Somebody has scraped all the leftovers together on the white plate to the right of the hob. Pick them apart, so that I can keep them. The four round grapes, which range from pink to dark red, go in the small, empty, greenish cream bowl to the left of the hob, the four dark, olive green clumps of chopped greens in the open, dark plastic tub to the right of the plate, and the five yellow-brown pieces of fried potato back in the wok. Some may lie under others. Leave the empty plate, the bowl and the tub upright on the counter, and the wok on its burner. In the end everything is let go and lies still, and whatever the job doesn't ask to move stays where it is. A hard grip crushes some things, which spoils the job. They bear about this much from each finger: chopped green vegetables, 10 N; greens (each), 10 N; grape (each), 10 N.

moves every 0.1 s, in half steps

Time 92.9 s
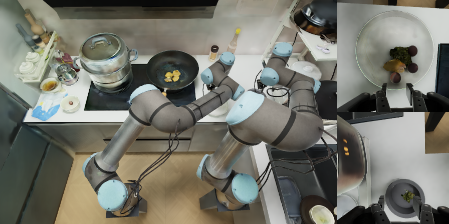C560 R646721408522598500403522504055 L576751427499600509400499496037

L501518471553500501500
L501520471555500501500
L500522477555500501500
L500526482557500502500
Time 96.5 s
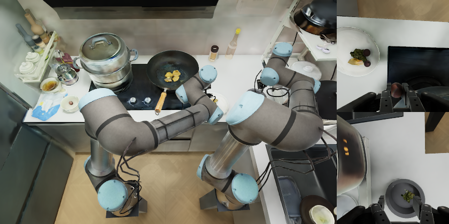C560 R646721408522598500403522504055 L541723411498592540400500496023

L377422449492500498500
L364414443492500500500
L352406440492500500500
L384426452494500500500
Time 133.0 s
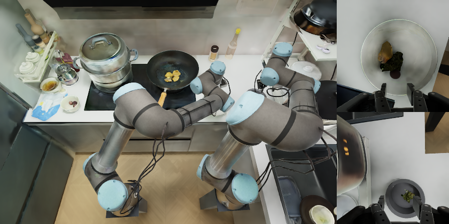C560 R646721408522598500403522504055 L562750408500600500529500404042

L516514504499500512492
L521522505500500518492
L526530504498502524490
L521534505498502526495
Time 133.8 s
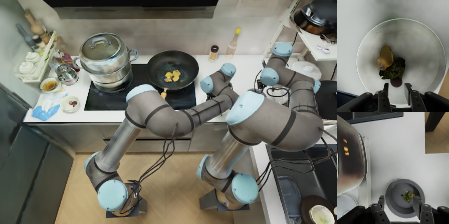C560 R646721408522598500403522504055 L566756409485599499528503404033

L496548499
L496544499
L495540497
L495532497
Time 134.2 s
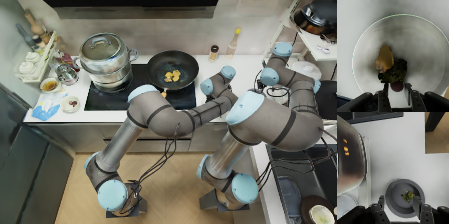C560 R646721408522598500403522504055 L566760409484599499528504404033

L497524497
L497518497
L497514497
L499510498500500502490
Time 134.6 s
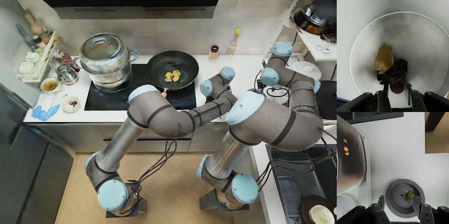C560 R646721408522598500403522504055 L566762409484599499528504404033

L499508498500500502490
L500506500500500502490
hold
L500490500500500500494
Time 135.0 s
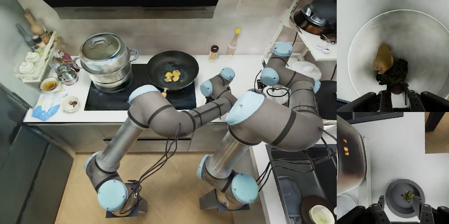C560 R646721408522598500403522504055 L565763409484599499528504404023

L500476500
L500460500
L500444500
L494422499
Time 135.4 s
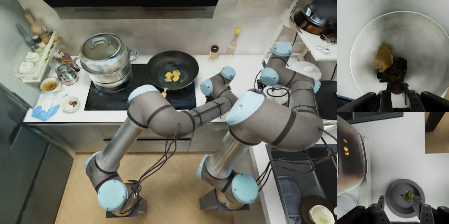C560 R646721408522598500403522504055 L565760409483599499528504404023

L486404497
L465398491
L448396487
L415396479500514500500
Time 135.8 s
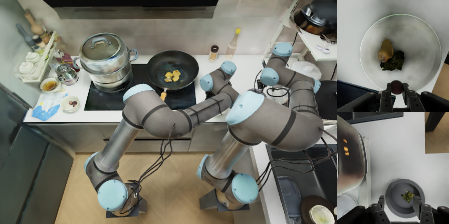C560 R646721408522598500403522504055 L562749408484599499528504404023

L388396470500528500500
L367394465502542500500
L355392460502550500500
L386416469502540500500
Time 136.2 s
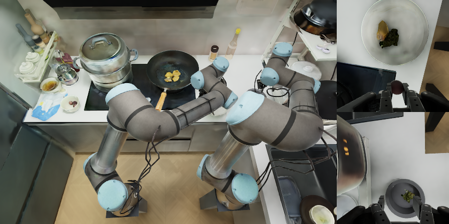C560 R646721408522598500403522504055 L548737404483599502513504401023

L383416467502542500500
L379414466502544500500
L367406463502550500500
L355398460502554499500
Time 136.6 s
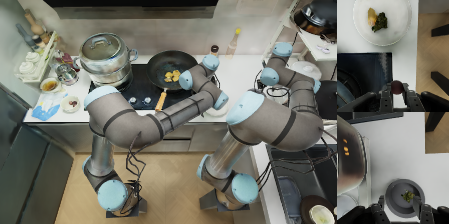C560 R646721408522598500403522504055 L533727399484598505495504400023

L386420469502542499500
L382418468502544499500
L378416467502544500500
L367408463502550500500
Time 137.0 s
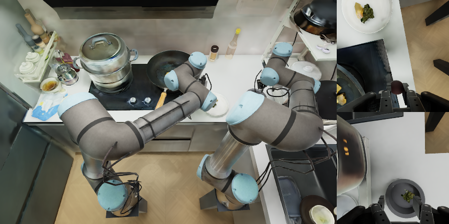C560 R646721408522598500403522504055 L518717396485598509476505403023

L355400460502554500500
L387422467502542500500
L383420467502544500500
L379418466502544500500
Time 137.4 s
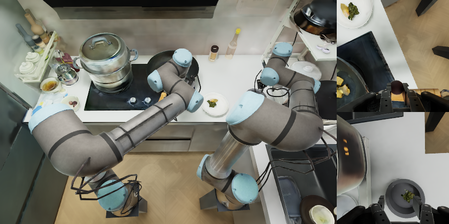C560 R646721408522598500403522504055 L503707391487598512457506410023

L366408460502550500500
L354400457502554500500
L385422467502542500500
L383420465502544500500
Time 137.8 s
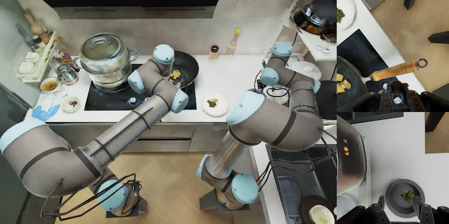C560 R646721408522598500403522504055 L488696387490598515440506420023

L379418464502544500500
L368408461502550500500
L356402456502554500500
L387422466502542500500
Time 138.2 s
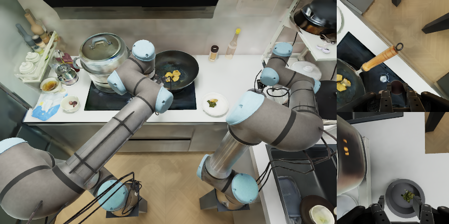C560 R646721408522598500403522504055 L473686383493598518425506434023

L384420463502542500500
L382418462502544500500
L368408459502548499500
L358398456502554499500
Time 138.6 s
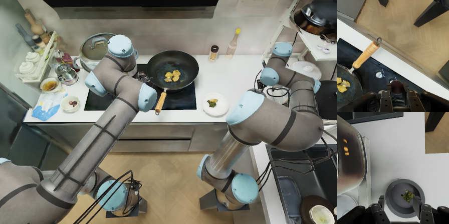C560 R646721408522598500403522504055 L458676379496598519414506449023

L389420466502542499500
L422442474502530500500
L456466485502518500500
L478480490502508500500
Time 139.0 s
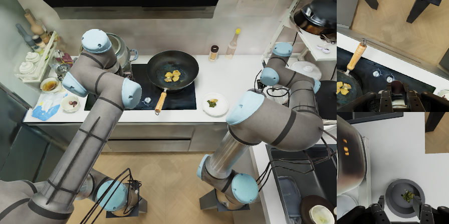C560 R646721408522598500403522504055 L447669375498598520408507462023

L489488495
L495492497
L499494498
hold
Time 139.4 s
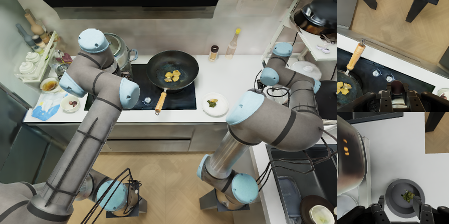C560 R646721408522598500403522504055 L446668375499598521407507463023

hold
hold
hold
hold
L495508513
